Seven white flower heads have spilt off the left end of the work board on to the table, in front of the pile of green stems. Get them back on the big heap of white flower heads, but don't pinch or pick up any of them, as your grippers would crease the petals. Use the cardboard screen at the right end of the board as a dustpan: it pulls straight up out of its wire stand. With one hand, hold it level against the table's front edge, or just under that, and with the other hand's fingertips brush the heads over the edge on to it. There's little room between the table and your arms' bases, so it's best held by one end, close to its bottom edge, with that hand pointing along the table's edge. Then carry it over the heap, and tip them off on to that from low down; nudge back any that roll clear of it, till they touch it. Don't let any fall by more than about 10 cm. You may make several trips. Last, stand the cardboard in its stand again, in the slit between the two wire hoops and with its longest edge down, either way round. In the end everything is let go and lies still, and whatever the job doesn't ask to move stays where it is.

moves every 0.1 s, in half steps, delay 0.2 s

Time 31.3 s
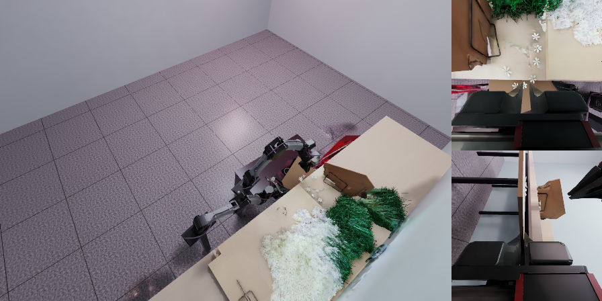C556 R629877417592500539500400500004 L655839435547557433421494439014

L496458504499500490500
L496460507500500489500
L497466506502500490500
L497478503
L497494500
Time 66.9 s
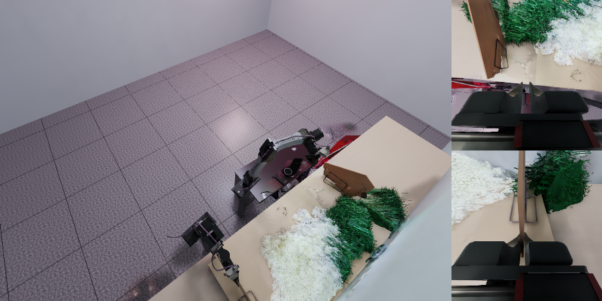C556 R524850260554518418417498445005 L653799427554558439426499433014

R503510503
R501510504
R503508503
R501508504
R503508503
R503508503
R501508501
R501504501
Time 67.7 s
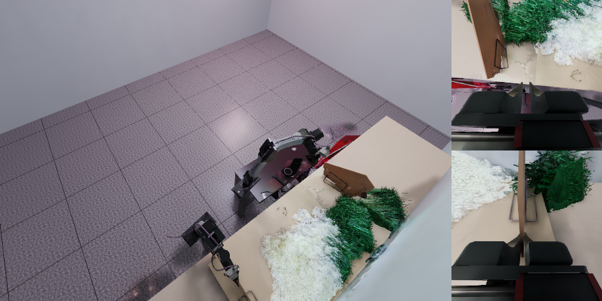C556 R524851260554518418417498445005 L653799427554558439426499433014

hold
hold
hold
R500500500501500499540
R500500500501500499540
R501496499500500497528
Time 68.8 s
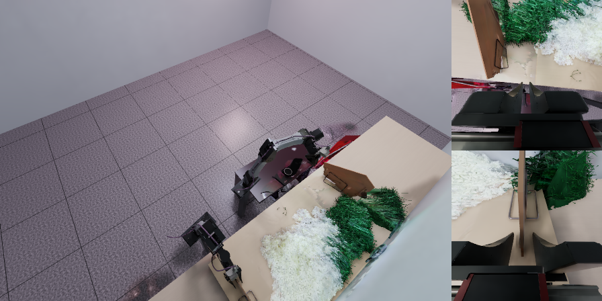C556 R524853261554520418417499445043 L653799427554558439426499433014

R483484531
R467472546500500500500
R465454553
R477462536
R477452534503502503500
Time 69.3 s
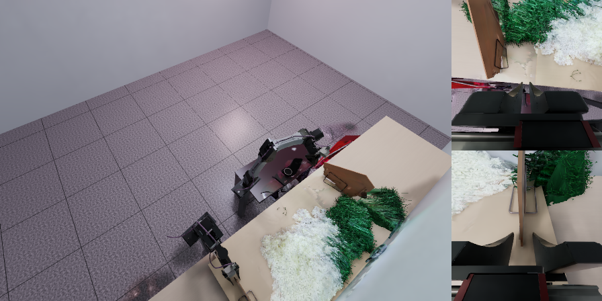C556 R520851266554522419417499444043 L653799427554558439426499433014

R471446539511504509500
R474412536503504500500
R481408524497504494500
R490442507496504496500
R503456494493504493500
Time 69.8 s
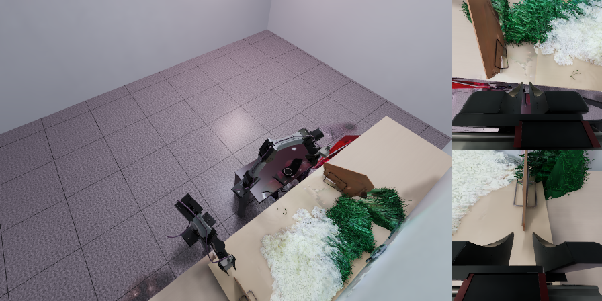C556 R514844276554533422418499443043 L653799427554558439426499433014

R506472492493504496500
R503482492
R503482492
R503482492
R502484493
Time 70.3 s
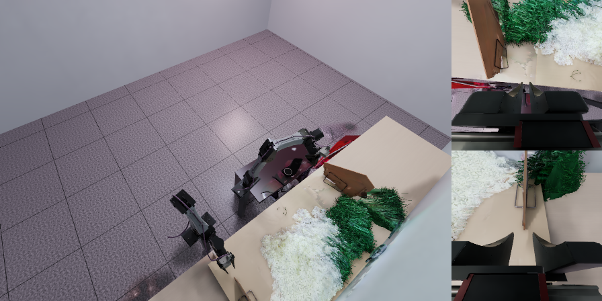C556 R513839277554531422418499443043 L653799427554558439426499433014

R500488494
R500494497
hold
hold
hold
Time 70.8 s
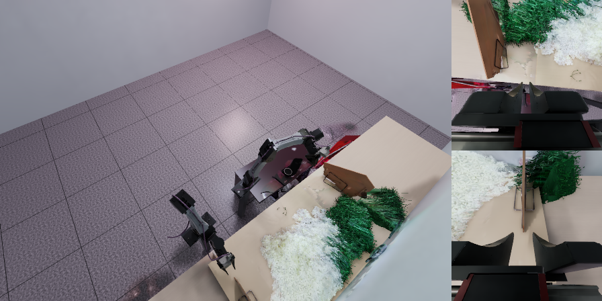C556 R513837276553529420417499445043 L653799427554558439426499433014

hold
hold
hold
hold
hold
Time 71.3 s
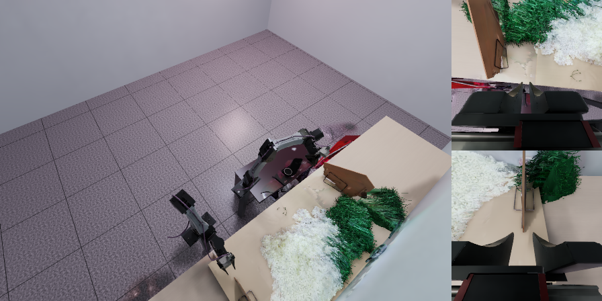C556 R513837276553529420417499445043 L653799427554558439426499433014

hold
hold
hold
hold
hold
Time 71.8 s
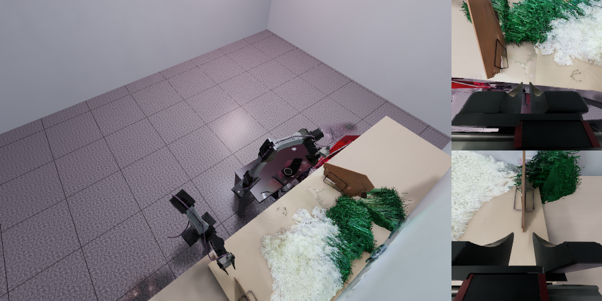C556 R513837276553529420417499445043 L653799427554558439426499433014

done
